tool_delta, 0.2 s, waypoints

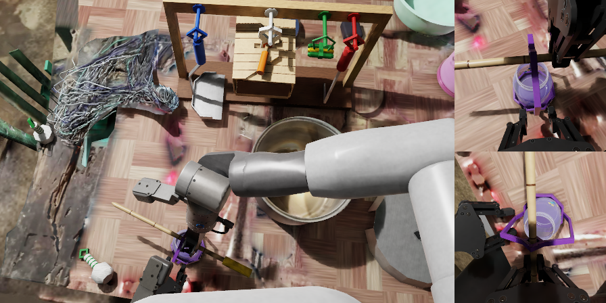R -67 850 110, -12 97 -23, 43 26 87, 8. L -117 910 71, 34 66 67, 90 -2 -44, 31. Camera 967, 0 94 35, 100 0 0

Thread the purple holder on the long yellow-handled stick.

R500500500500500500492 L503500488500501500501
